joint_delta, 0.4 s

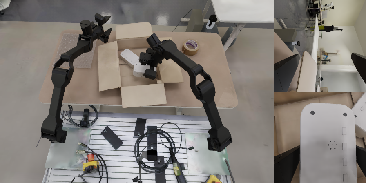R joints 37 139 129 -60 -21 -48, 400 -33 89, 3 47 -88, 100 -3 1, 75. L joints -11 152 123 25 25 -88, 693 201 159, 81 -58 -7, 6 -4 100, 86. Camera -152 -21 904, 44 3 -90, 5 -100 -1

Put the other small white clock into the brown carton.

R504536515507507497492 L497506496509494501500
